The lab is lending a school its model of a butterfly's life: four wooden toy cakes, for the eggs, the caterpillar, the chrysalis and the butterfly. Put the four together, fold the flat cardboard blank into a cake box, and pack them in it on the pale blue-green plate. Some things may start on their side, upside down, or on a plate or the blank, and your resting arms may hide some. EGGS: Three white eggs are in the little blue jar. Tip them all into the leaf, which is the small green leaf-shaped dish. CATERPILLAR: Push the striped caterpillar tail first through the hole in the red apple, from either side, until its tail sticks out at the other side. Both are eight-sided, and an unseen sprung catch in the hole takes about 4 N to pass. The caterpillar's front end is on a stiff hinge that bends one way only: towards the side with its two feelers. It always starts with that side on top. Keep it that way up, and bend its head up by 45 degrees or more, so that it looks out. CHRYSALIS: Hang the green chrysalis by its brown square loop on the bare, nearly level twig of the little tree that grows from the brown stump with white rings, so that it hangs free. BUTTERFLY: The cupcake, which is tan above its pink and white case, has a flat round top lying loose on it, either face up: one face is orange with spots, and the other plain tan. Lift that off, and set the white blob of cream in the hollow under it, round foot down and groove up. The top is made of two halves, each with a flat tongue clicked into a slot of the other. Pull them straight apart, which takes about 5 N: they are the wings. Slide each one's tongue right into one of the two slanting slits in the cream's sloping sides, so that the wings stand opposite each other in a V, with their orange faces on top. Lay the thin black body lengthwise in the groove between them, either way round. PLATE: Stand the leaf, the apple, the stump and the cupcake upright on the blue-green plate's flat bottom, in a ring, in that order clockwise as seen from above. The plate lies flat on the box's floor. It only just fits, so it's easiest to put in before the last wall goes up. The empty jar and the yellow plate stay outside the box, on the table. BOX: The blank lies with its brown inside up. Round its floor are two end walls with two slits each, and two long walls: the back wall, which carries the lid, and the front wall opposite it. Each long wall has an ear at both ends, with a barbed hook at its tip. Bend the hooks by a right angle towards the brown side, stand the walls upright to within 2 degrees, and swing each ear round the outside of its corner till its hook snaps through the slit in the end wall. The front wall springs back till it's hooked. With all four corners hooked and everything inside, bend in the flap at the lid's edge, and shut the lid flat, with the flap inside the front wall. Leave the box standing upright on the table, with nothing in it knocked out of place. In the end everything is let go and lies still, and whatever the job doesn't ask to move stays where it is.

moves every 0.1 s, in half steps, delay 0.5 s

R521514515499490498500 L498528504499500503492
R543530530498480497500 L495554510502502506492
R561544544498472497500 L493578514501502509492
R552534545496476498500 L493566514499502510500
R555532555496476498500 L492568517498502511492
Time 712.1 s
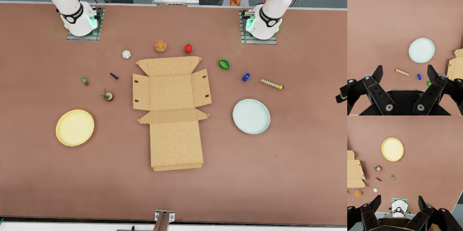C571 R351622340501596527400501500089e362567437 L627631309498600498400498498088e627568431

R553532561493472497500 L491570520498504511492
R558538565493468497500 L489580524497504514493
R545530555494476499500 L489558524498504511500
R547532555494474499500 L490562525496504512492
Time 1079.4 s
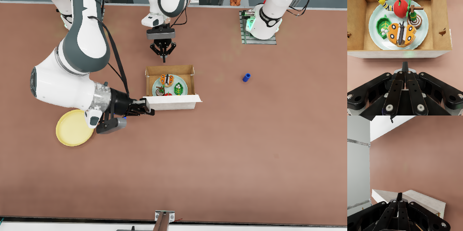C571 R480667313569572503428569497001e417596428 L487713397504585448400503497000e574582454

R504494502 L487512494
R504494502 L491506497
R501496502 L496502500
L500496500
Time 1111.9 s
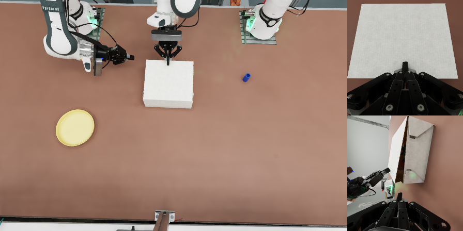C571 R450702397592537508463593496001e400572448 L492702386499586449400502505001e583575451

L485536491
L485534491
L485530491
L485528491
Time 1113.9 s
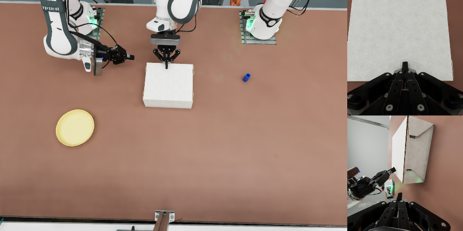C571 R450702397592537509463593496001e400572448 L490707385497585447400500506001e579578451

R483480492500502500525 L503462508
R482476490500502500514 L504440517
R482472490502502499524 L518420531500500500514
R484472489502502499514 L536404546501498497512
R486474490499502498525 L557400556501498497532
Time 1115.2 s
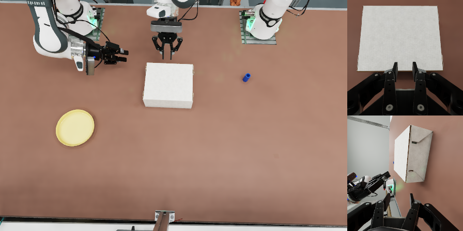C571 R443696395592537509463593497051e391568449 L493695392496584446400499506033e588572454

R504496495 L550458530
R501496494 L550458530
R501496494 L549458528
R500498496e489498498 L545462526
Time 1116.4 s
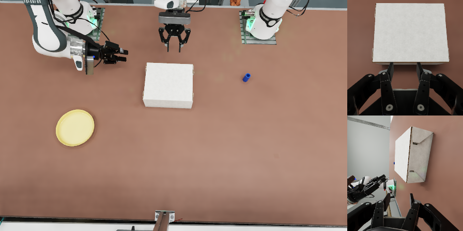C571 R443695394592537508463593497051e386567449 L499691397497585447400500505050e597568455

L498478501
L496490498
L494502499
L493508497
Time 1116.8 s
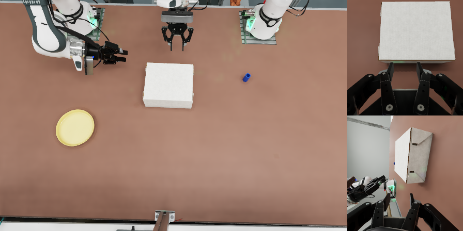C571 R443695394592537508463593497051e386567448 L504690399499585447400502505050e600567455

L493508497
L493508497
L493508497
L493508497
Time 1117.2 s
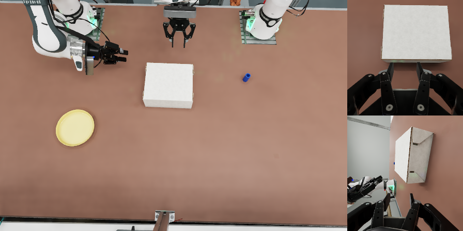C571 R444695394592537508463593496051e386567448 L504686399497585447400499504050e604566456

L493506497
L493506497
L492502498
L491500497
L491498497
L492498498
L496500500
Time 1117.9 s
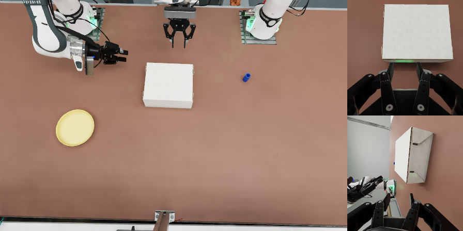C571 R444695394592537508463593496051e386567448 L505687399498585447400501505050e603566455

hold
hold
hold
hold
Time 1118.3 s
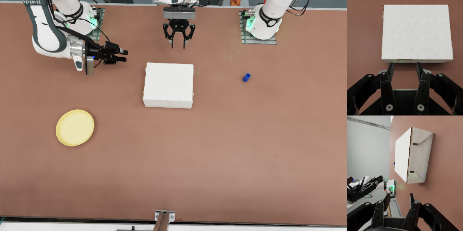C571 R444695394592537508463593496051e386567448 L504687399498585447400500505050e603566455

hold
hold
hold
hold
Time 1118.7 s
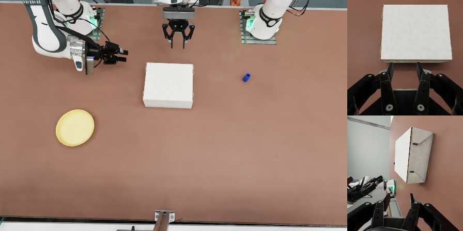C571 R444695394592537508463593496051e386567448 L503687399498585447400500505050e602566455

hold
hold
hold
hold
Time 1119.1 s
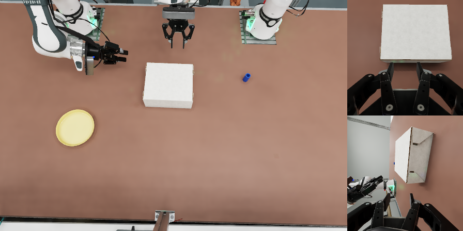C571 R444695394592537508463593496051e386567448 L503687399498585447400500505050e602566455

hold
hold
hold
hold
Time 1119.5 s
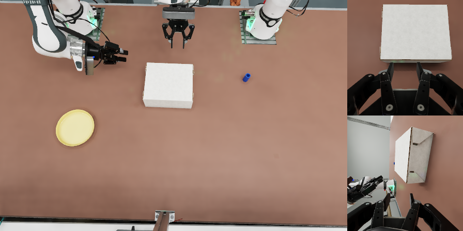C571 R444695394592537508463593496051e386567448 L503687399498585447400500505050e602566455

done
